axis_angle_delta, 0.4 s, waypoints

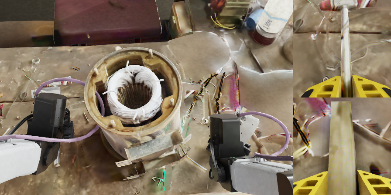R 323 -284 21, 59 -43 -68, -59 -81 1, 33. L 386 189 34, 71 13 -69, 16 -99 -3, 13. Camera 1 0 720, 55 -7 -83, -4 -100 6

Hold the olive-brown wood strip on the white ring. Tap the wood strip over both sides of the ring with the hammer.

right position: 0.5 -0.6 -0.4; rotation: -0.59 -0.34 -0.74 3.4; gripper: 0.0
left position: -0.1 0.4 -1.9; rotation: 0.22 0.72 0.66 1.7; gripper: 0.0
